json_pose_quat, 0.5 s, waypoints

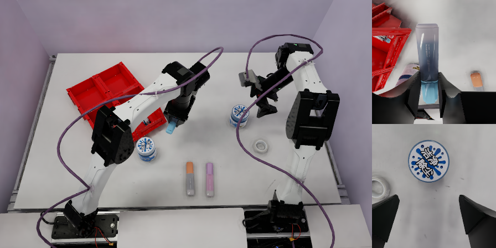R 391 -278 107, -7 59 -80, 99 11 -1, 86. L 330 16 105, 20 8 -98, -40 -90 -16, 25. Camera -180 -4 953, 50 -2 -86, -3 -100 1
{"right": {"position": [0.391, -0.278, 0.107], "rotation": [0.235, -0.635, -0.706, -0.206], "gripper": 0.086}, "left": {"position": [0.330, 0.016, 0.105], "rotation": [0.061, -0.971, 0.211, -0.090], "gripper": 0.025}}

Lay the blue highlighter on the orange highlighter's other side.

{"left": {"position": [0.291, 0.018, 0.123], "rotation": [0.068, -0.897, 0.436, -0.021], "gripper": 0.000}}
